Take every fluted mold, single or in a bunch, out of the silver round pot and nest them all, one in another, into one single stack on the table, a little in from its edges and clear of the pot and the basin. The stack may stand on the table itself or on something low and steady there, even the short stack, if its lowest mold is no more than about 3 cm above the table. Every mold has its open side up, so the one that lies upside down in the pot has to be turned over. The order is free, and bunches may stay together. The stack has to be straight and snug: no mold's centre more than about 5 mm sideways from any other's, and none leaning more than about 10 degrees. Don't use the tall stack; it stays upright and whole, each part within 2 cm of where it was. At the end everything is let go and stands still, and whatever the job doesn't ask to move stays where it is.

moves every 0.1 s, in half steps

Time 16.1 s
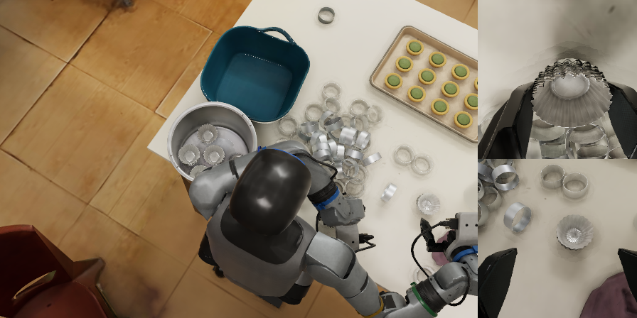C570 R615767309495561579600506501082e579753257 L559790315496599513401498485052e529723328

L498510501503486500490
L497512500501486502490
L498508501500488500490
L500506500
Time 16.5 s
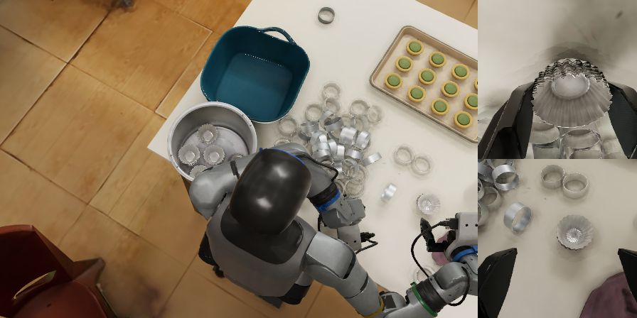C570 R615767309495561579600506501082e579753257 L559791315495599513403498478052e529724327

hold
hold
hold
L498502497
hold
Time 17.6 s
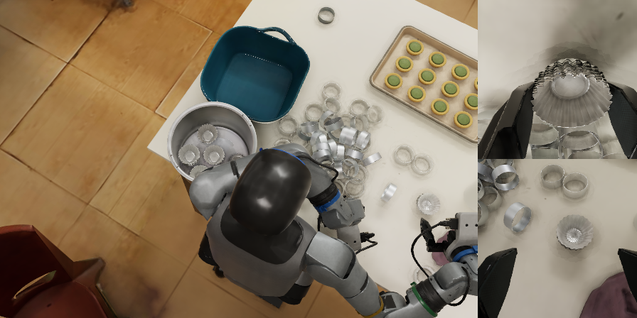C570 R615767309495561579600506501082e579753257 L559792315495599513403498477052e530725327

L500500500500500500513
L500500500500500500511
hold
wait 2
L499480498
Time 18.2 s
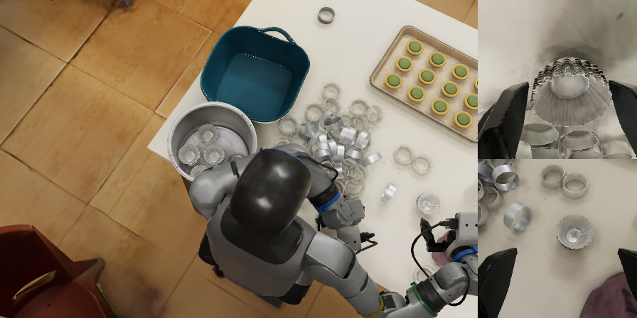C570 R615767309495561579600506501082e579753257 L559792315495599513403498477063e529724327

L499460498
L501428516
L507410534499500496500
L511404568496502491500
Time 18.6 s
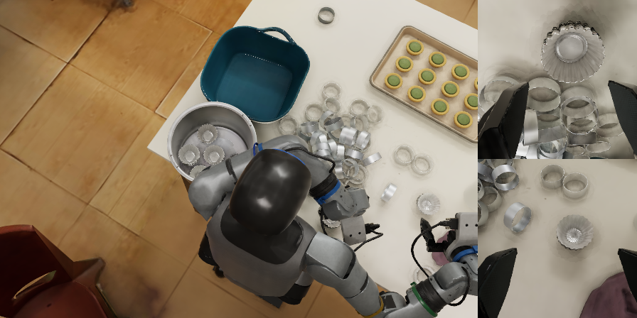C570 R615767309495561579600506501082e579753257 L559780319496599512403499476063e526716331

L510408591494506487500
L501418614494508485500
L487426621496510483500
L458436615497512485500
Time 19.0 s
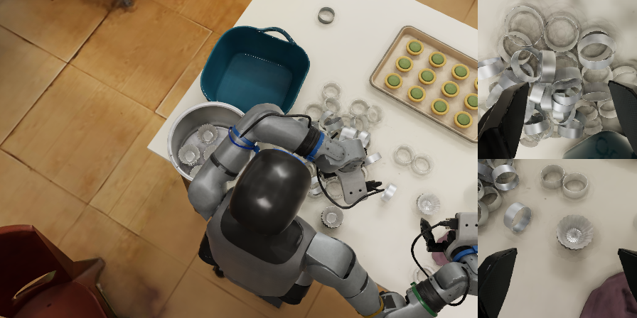C570 R615767309495561579600506501082e579753257 L558765339506600506403507476063e512708343

L433446607496512488500
L404460586496514491500
L389470572496514491500
L374482554497514492500
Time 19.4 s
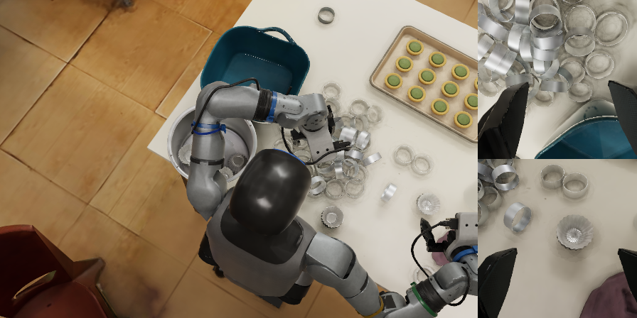C570 R615767309495561579600506501082e579753257 L541757355514599500403514478063e489706353

L370488542500514493500
L364498529504514495500
L364502522507512493500
L363516513511508495500
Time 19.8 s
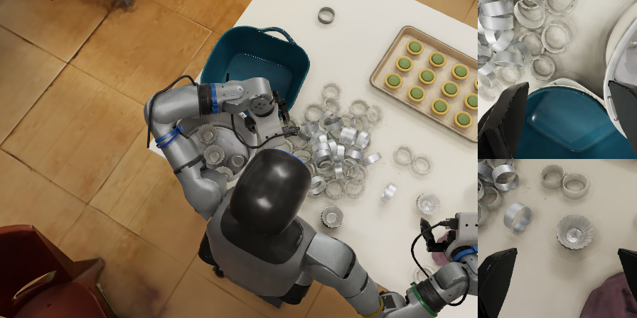C570 R615767309495561579600506501082e579753257 L517757361521598499404520480063e462713350

L365526506512506496500
L371546507515504507500
L374560512516500516500
L392582524513496530500
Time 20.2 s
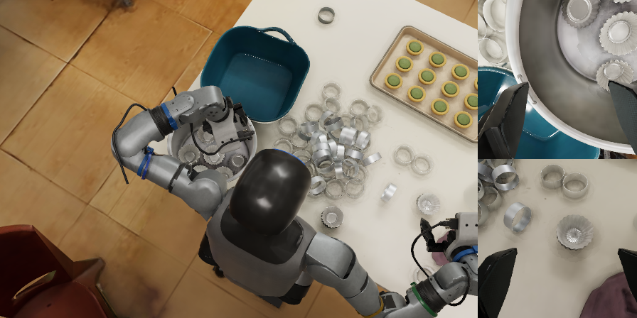C570 R615767309495561579600506501082e579753257 L494765363520598506405521478063e446725338

L406596536510492539500
L433594540506492537500
L447586539506490530500
L465566530505494521500
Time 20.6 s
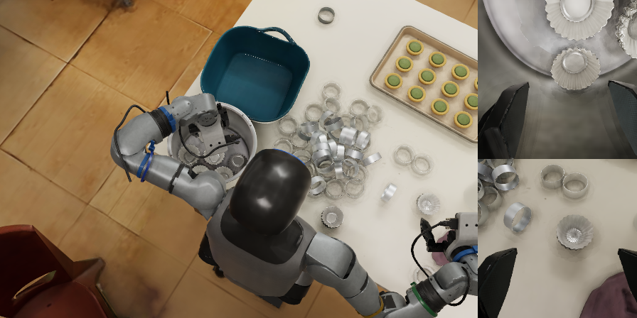C570 R615767309495561579600506501082e579753257 L483780369500600510404503474063e445726338

L473550524504496517500
L485526513503498508500
L493512507
hold
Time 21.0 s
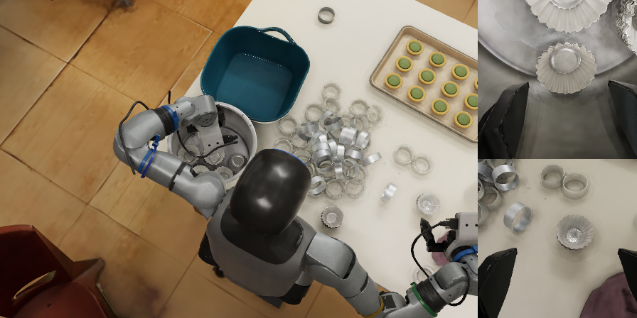C570 R615767309495561579600506501082e579753257 L480785371496599511404499472063e447725340

hold
hold
hold
L502504499
L502508499
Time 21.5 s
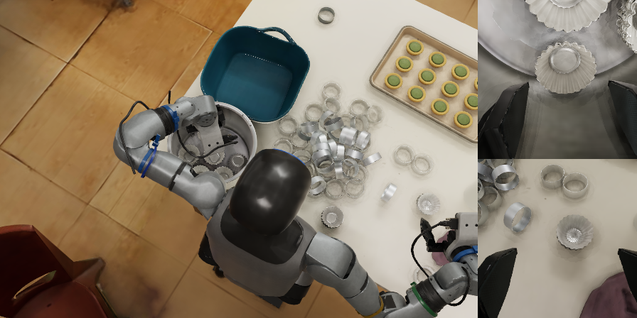C570 R615767309495561579600506501082e579753257 L480785371495599511404499472063e447725340

L502512499
L501512502
L501512502
L501508502
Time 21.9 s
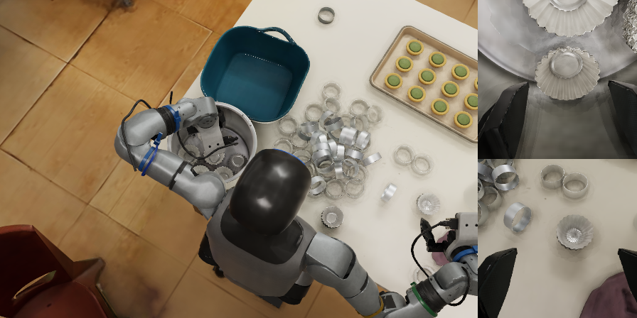C570 R615767309495561579600506501082e579753257 L480787371495599511404498472063e447725341

L500510500
L500510500
L500512500
L502512499
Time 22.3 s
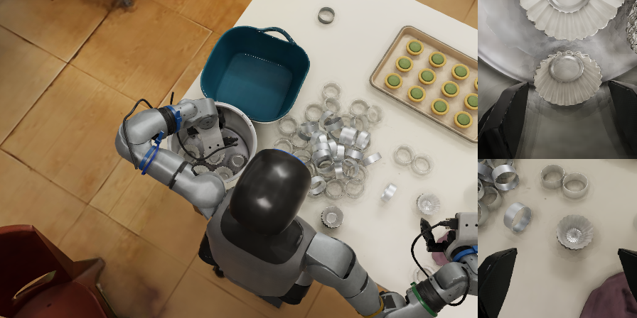C570 R615767309495561579600506501082e579753257 L480789371495599511404498472063e448725341

L500510500
L500510500
L500510500
L500508500
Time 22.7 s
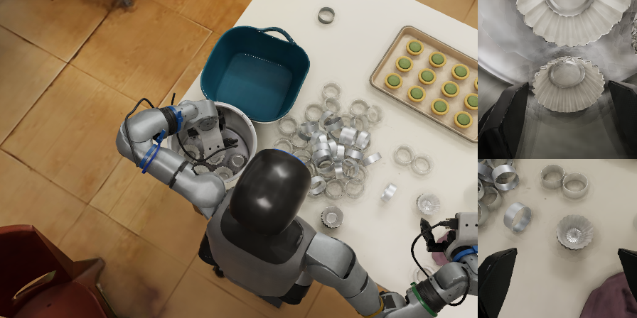C570 R615767309495561579600506501082e579753257 L480791371495599511404498472063e448725342

hold
hold
hold
hold
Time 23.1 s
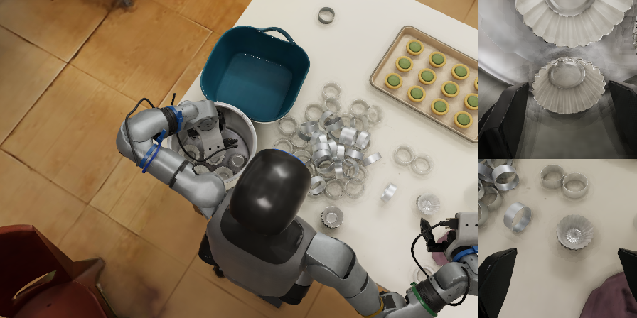C570 R615767309495561579600506501082e579753257 L480791371495599511404498472063e448725342

L500500500500500500460
L500500500500500500460
L500500500500500500460
L500500500500500500460
